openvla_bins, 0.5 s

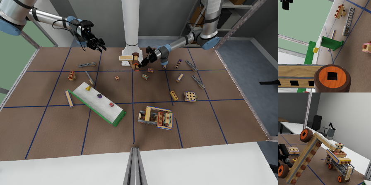R -277 -328 648, 74 67 2, -54 61 -57, 41. L -1 -239 771, -84 54 -1, 1 4 100, 31. Camera 809, 5 -42 -91

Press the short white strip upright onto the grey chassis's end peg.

128 128 128 128 128 128 120 129 126 131 131 124 128 1
